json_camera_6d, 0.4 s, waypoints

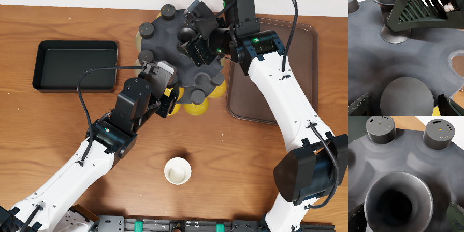R 45 -197 757, -59 -24 77, 63 -74 25, 73. L -15 -90 744, 46 -58 67, 85 50 -15, 58. Camera 905, 2 -33 -94
{"right": {"position": [0.045, -0.197, 0.757], "rotation": [-0.510, -0.631, -0.585, 0.627, -0.738, 0.250], "gripper": 0.073}, "left": {"position": [-0.015, -0.090, 0.744], "rotation": [0.246, -0.640, -0.727, 0.851, 0.502, -0.153], "gripper": 0.058}}

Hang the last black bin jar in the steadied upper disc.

{"right": {"position": [0.089, -0.170, 0.718], "rotation": [-0.517, -0.605, -0.606, 0.601, -0.760, 0.247], "gripper": 0.073}, "left": {"position": [-0.036, -0.065, 0.708], "rotation": [0.232, -0.626, -0.744, 0.852, 0.500, -0.156], "gripper": 0.060}}
